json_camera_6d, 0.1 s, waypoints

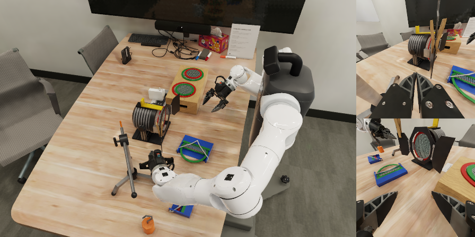R 179 -64 1385, -68 72 9, -52 -56 64, 82. L -117 160 1105, -28 -37 88, 96 -14 25, 0. Camera 1042, 0 -70 -71
{"right": {"position": [0.179, -0.064, 1.385], "rotation": [-0.515, -0.395, -0.761, -0.517, -0.565, 0.643], "gripper": 0.082}, "left": {"position": [-0.117, 0.160, 1.105], "rotation": [-0.027, -0.918, -0.395, 0.959, -0.136, 0.250], "gripper": 0.000}}

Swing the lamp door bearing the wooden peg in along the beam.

{"right": {"position": [0.179, -0.064, 1.385], "rotation": [-0.515, -0.395, -0.761, -0.517, -0.565, 0.643], "gripper": 0.082}, "left": {"position": [-0.113, 0.130, 1.132], "rotation": [-0.033, -0.915, -0.401, 0.961, -0.139, 0.240], "gripper": 0.000}}
